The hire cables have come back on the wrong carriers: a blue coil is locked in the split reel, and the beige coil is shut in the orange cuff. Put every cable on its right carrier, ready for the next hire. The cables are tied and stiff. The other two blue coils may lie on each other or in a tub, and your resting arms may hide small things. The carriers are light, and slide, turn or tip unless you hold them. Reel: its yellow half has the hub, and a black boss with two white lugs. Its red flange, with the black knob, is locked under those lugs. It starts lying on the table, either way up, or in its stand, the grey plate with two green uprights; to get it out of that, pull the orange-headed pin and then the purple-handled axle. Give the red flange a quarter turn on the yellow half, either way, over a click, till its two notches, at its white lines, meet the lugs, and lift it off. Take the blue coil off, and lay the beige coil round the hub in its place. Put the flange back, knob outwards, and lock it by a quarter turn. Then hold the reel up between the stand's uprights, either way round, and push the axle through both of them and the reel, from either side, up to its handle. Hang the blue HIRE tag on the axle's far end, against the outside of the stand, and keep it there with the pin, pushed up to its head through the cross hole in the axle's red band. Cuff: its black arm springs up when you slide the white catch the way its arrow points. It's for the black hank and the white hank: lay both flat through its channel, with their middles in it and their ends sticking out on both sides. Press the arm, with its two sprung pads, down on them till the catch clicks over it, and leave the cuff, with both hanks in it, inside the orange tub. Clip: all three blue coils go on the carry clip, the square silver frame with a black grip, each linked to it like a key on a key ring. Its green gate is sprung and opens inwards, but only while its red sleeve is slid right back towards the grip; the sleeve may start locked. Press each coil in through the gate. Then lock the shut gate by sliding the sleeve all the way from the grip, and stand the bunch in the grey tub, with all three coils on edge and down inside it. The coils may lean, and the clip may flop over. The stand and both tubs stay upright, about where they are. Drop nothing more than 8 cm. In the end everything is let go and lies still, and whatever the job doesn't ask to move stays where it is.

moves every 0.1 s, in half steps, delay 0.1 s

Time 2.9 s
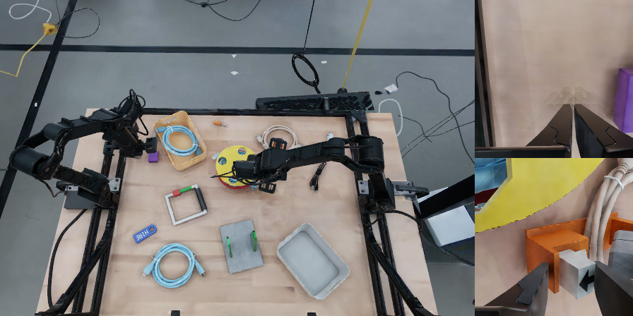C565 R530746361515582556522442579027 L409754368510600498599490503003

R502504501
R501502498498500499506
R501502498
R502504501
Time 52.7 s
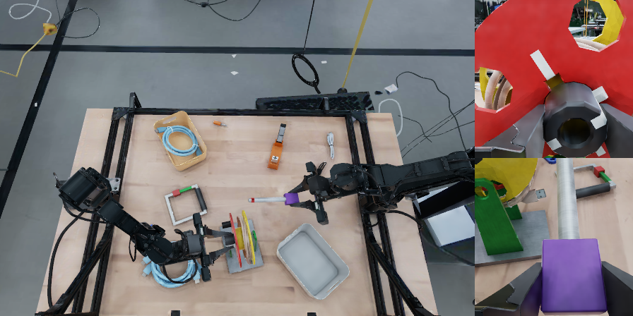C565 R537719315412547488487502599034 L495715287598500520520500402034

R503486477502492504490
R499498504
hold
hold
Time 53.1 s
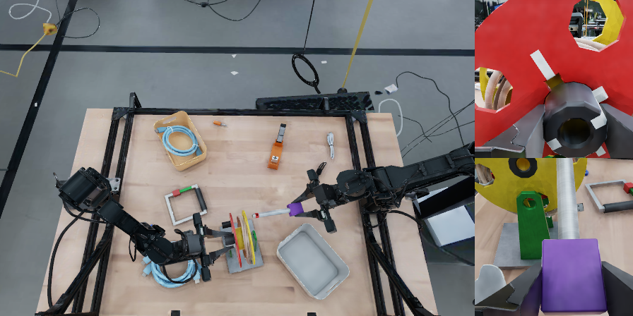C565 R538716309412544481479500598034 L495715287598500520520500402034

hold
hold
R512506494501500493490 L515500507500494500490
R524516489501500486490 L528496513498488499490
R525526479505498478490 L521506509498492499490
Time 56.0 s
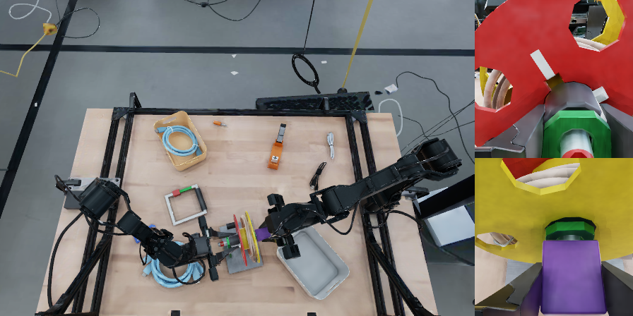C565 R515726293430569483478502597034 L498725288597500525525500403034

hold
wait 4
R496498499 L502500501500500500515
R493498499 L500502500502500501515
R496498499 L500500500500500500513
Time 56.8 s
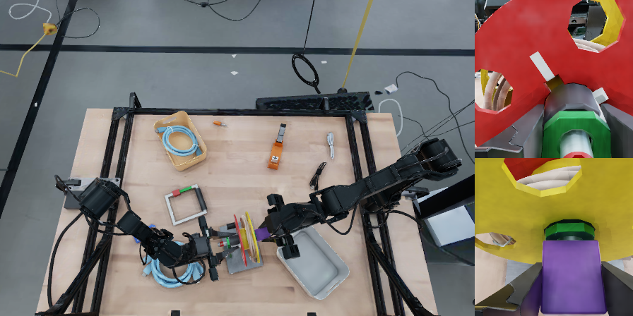C565 R514726293430569483478501597034 L498724288597500525525499403046

hold
L452504487
L403506473
L399512488496506520500
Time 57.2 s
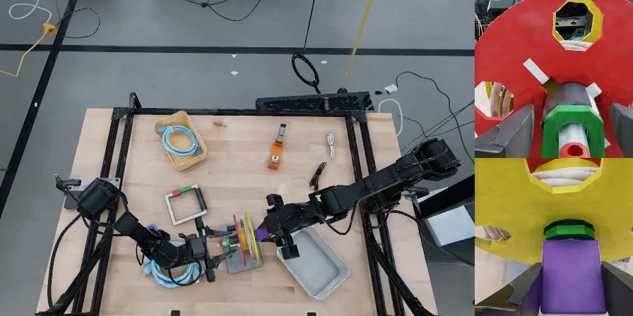C565 R514726292430569483478501597034 L492724287597499525525499403048

L421516508493512541500
L429524518490514551500
L426524515485514550500
L418522516479512552500
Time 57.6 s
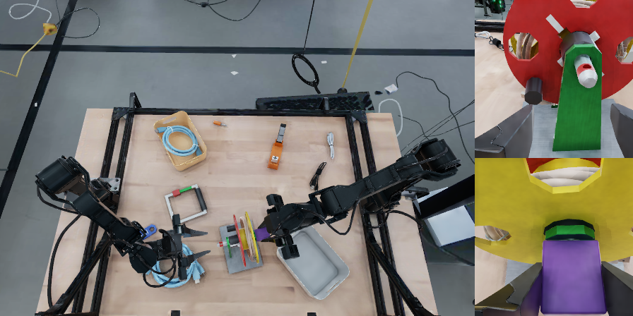C565 R514726292430569483478501597034 L475727288595526517518500402048

L411526518475512557500
L396532521466508568500
L383536524461506577500
L377538525464498586500
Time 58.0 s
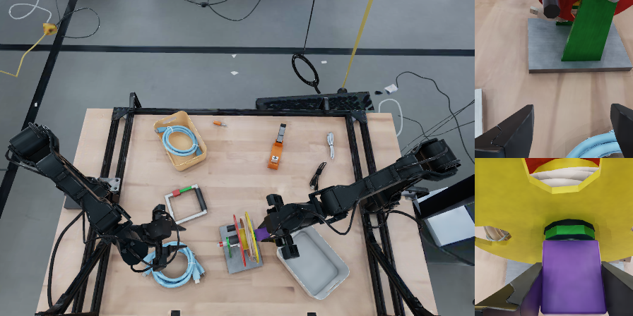C565 R514726292430569483478501597034 L456732292576565503515487402048

L380536521466492590500
L393530522476486591500
L400530519483482594500
L411524518490476595500
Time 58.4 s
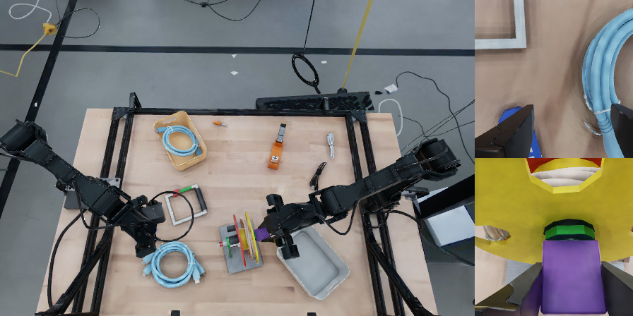C565 R514726292430569483478501597034 L433739297524596489534481408048

L415520516495472596500
L452510508499482556500
L483502502501494518500
hold
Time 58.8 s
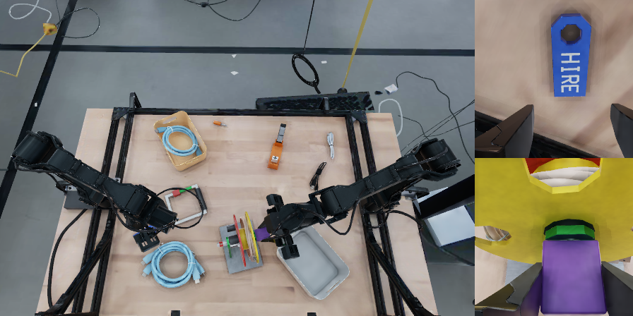C565 R514726292430569483478501597034 L420742299477596486552500414048

hold
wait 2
L492544494
L483586486498496499500
L482580488
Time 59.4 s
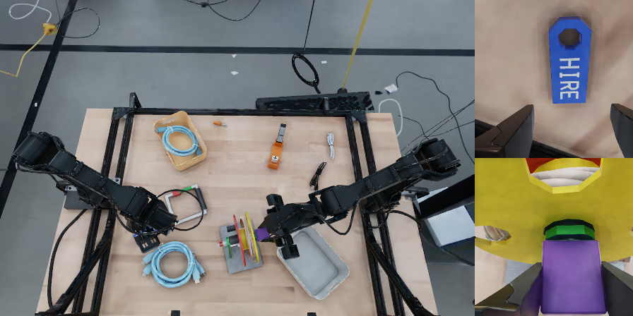C565 R514726292430569483478501597034 L419750298477596486552500415048

L492550491
L497520497499500502470
L496506502500500503470
L497500500502502501480
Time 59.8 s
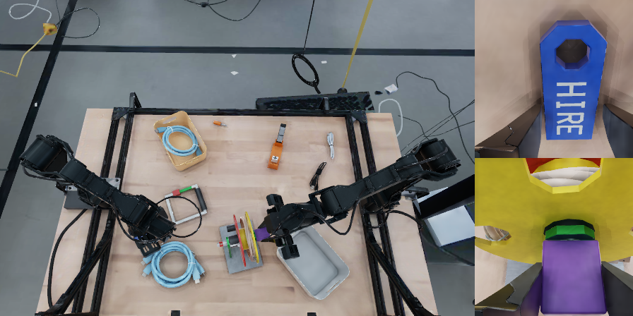C565 R514726292430569483478501597034 L418756297478596485554499416034

L497502500500502500490
L499502502500500500490
L499500502500498500490
L504464501504500495490
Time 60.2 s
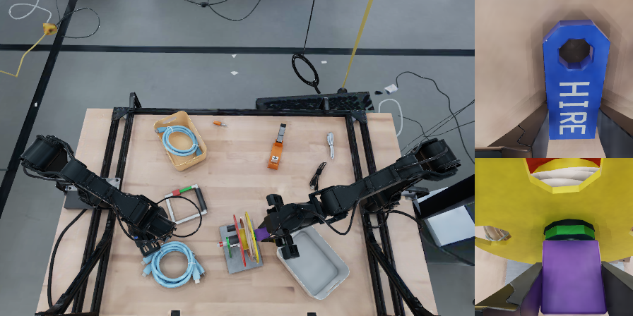C565 R514726292430569483478501597034 L418756297478596485553499415030

L511428499505502491490
L558420495515506459490
L598432489527510432490
L618446487532512418490
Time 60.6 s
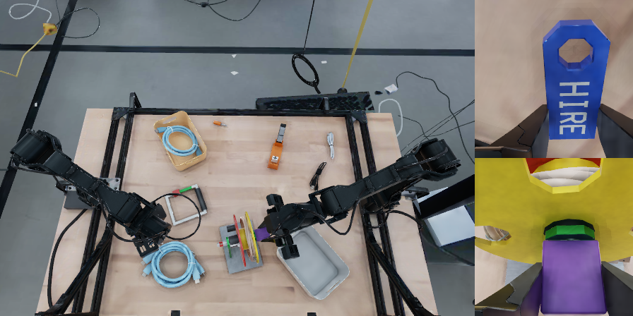C565 R514726292430569483478501597034 L425745296494600494550497413030

L618452487532512418490
L615460488532512418490
L614464486531512420490
L610474488530510421490
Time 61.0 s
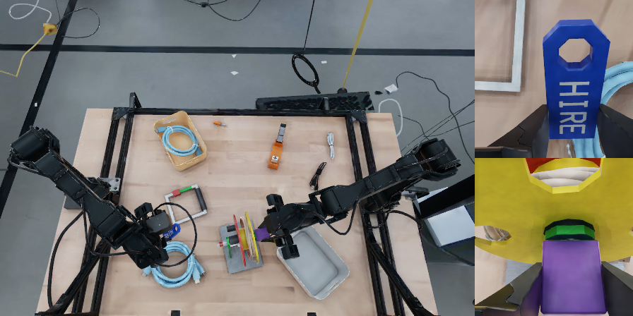C565 R514726292430569483478501597034 L448736294549586514538493408030

L606480490530510424490
L587488491526508436490
L573492492523508446490
L562496493519506454490
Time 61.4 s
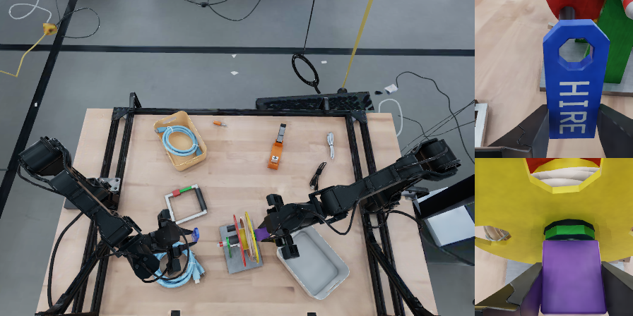C565 R514726292430569483478501597034 L468734292584549522527496404030

L556494494517506457490
L530496498509502476490
L508498499503502493490
hold
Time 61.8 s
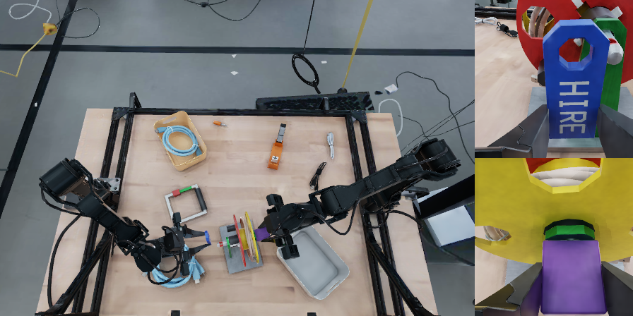C565 R514726292430569483478501597034 L476733291594527522523500403030

hold
hold
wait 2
L508502486
L517506473501502496490
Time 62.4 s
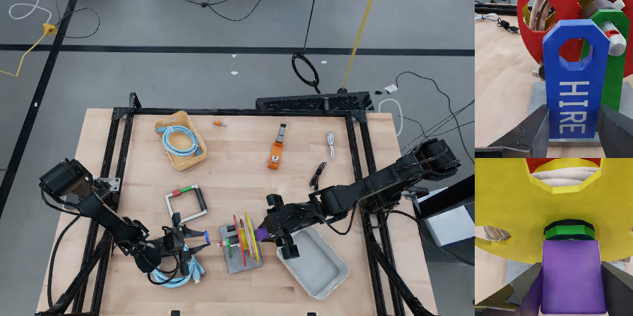C565 R514726292430569483478501597034 L477733290594527522523499403030

L522510466502502494490
L521510468502502494490
L524506483
L526504500
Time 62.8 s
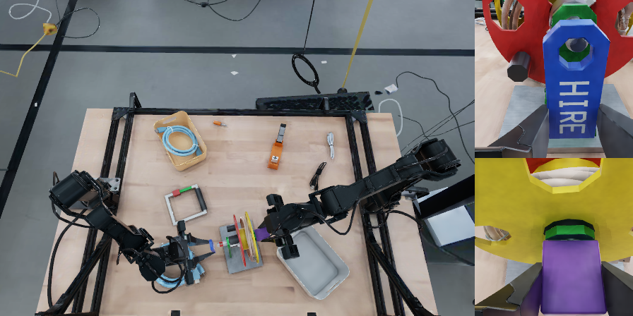C565 R514726292430569483478501597034 L481735284595523521521499402030

L529500508
L531498507
L533498506
L538498507
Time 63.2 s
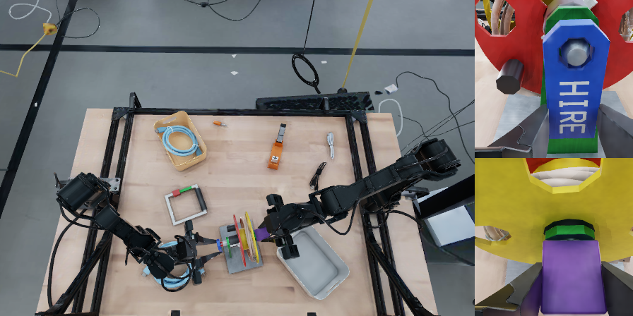C565 R514726293430569483478501597034 L486735286595524521521500402030

L525500504
L510498500
hold
hold
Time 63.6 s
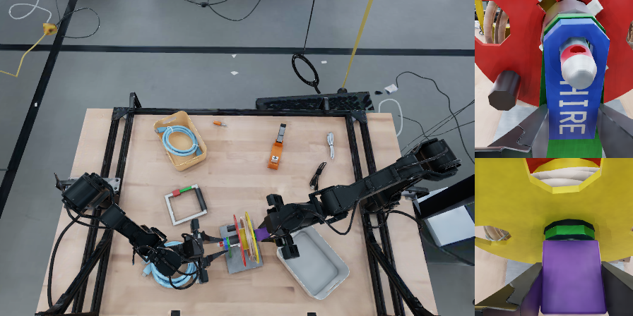C565 R514726293430569483478501597034 L490735286595524521521500402030

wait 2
L500498500
hold
L500498500498500499518
L500500500500500500518
L500498500500500500513
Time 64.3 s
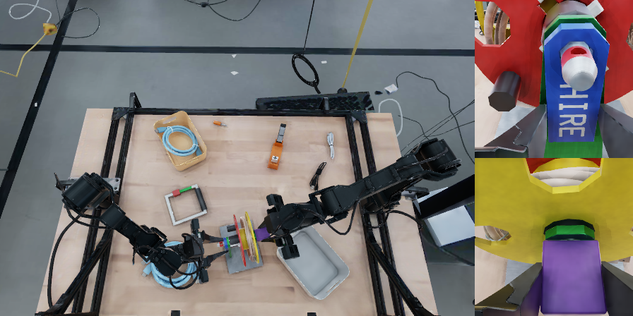C565 R514726293430569483478501597034 L490735286595523520521499402044

hold
hold
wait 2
L453490495497498500500
L408478487
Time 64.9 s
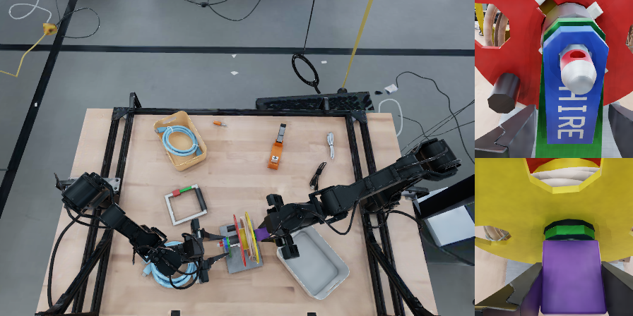C565 R514726293430569483478501597034 L488734286595524521521500402046

L401454521482482503500
L418434560466466504500
L440440600452450505500
L452454618445444505500
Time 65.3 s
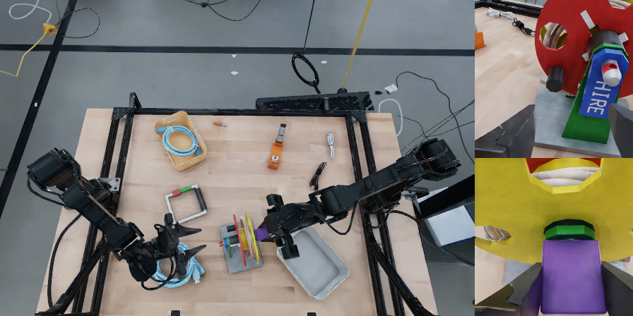C565 R514726293430569483478501597034 L472725293590529532537485408046

L470474633441440504483
L482490637438438504483
L491504639439438505489
L495508637438438504500
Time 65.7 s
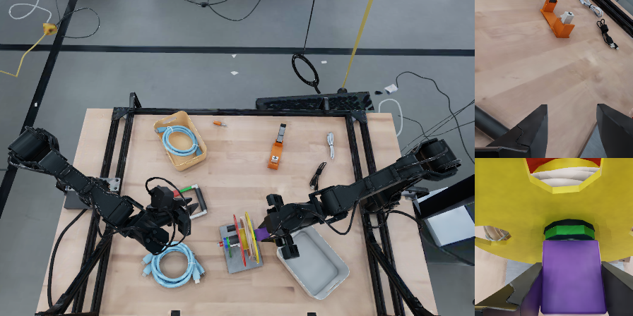C565 R514726293430569483478501597034 L466720320571549551570455445030

L496510638438438504500
L498510637438438504500
L498510637439438505500
L498512637439440505500
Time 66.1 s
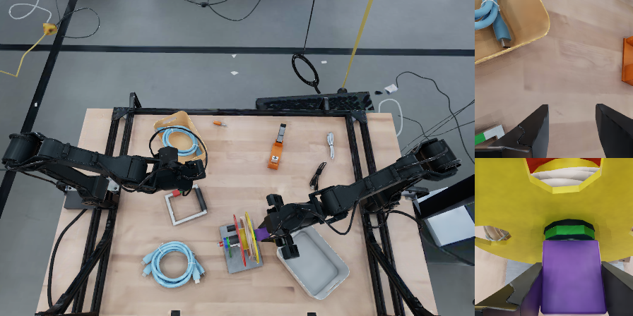C565 R514726293430569483478501597034 L465722347546574550584446503030

L500512636438440504500
L500514636438438504500
L509520633441440504500
L512528628443442503500
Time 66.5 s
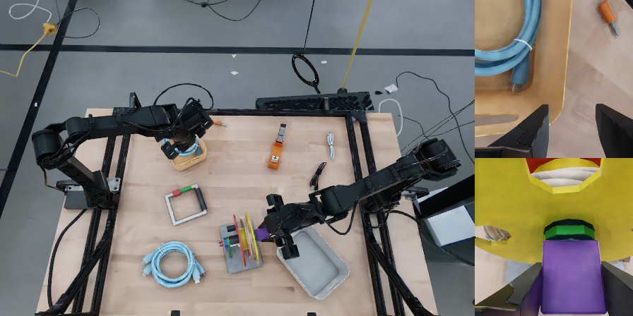C565 R514726293430569483478501597034 L465725378523594526569465564030

L527542619446446503500
L536552614449450503500
L551566600458458502500
L556574594462462503500
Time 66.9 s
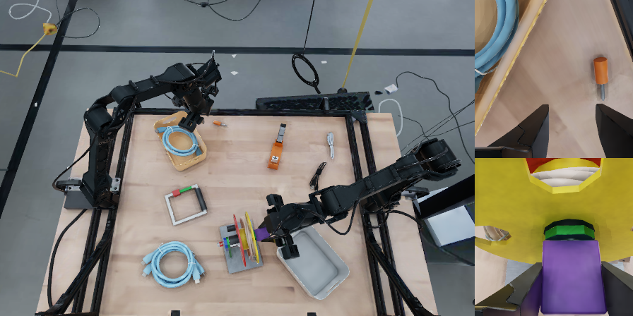C565 R514726293430569483478501597034 L471734399516599502545491589030

L537546553479478501500
L511516519493492499500
hold
hold
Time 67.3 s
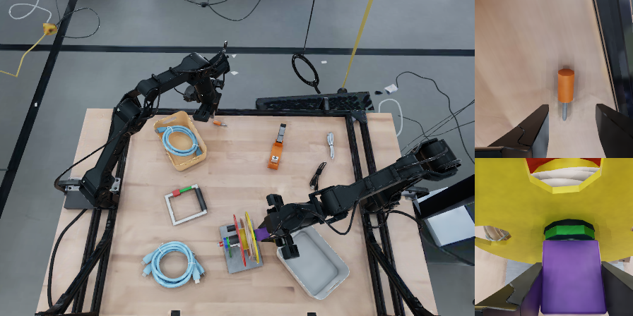C565 R514726293430569483478501597034 L476743407516598491532504595030

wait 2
L518538491500504500500
L534578484500506497500
L523576485
L503550497
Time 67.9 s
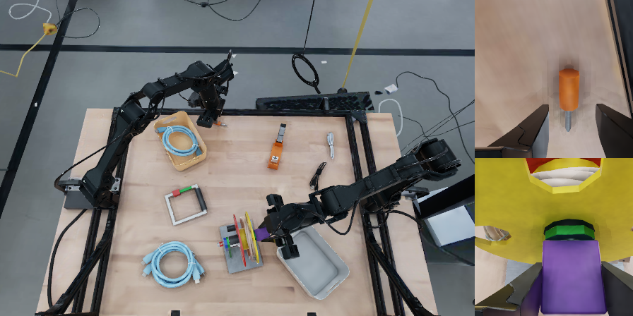C565 R514726293430569483478501597034 L480752406517598491535503594030

L495520503500500500477
L497506500499500502477
L500500500500500500487
L500500500500500500494
